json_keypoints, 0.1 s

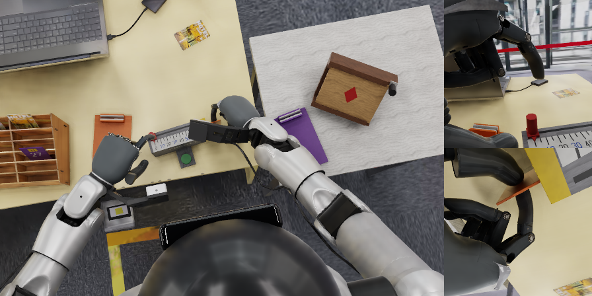R 416 -57 36, -3 50 -86, 100 7 1, 0, tips 49 122 88, 41 127 115, 16 103 60, 2 115 66, -20 114 63. L 362 107 146, 37 -44 -82, -68 48 -56, 59, tips 58 -91 114, 47 -169 113, 21 -111 51, 1 -118 56, -19 -119 55. Camera 153 -28 1260, 16 -3 -99, -19 -98 0
{"right": {"points": [419.6, -117.7, 139.9, 406.2, -58.1, 36.1, 426.1, -56.7, 36.2], "thumb": [49.1, 121.6, 88.1], "index": [40.8, 126.8, 114.7], "middle": [15.8, 103.5, 60.2], "ring": [1.6, 115.2, 65.9], "little": [-19.9, 114.0, 63.2]}, "left": {"points": [317.4, 159.6, 244.9, 335.2, 126.3, 124.3, 388.6, 88.4, 168.6], "thumb": [57.9, -91.5, 114.2], "index": [46.7, -168.7, 112.7], "middle": [20.8, -110.6, 50.6], "ring": [1.3, -118.4, 56.4], "little": [-19.4, -119.2, 54.5]}}

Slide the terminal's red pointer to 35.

{"right": {"points": [419.7, -117.9, 139.9, 406.3, -58.3, 36.1, 426.2, -57.0, 36.3], "thumb": [49.0, 121.5, 88.6], "index": [40.8, 126.6, 114.6], "ring": [1.6, 115.3, 65.8]}, "left": {"points": [328.8, 186.3, 201.4, 338.5, 160.2, 77.5, 400.5, 122.3, 118.4], "thumb": [57.8, -92.3, 114.0], "index": [46.6, -168.1, 112.7]}}
